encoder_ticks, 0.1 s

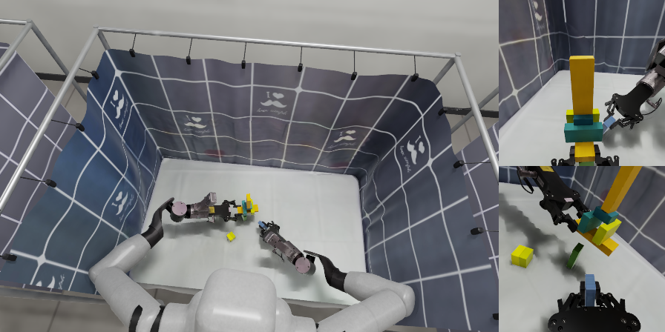R joints 51 58 -107 -108 35 -11 -25, 392 -60 69, 66 67 -34, 75 -57 34, 14. L joints -35 50 61 -86 -45 -2 -41, 436 55 109, 23 -91 -34, -97 -25 0, 30. Camera 40 -15 1272, 47 3 -88, 10 -99 2
2625,2705,835,822,2448,1926,1767,14,1644,2615,2742,1069,1540,2023,1583,30

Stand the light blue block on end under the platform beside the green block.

2561,2664,865,838,2482,1884,1692,0,1644,2615,2742,1069,1540,2023,1583,0
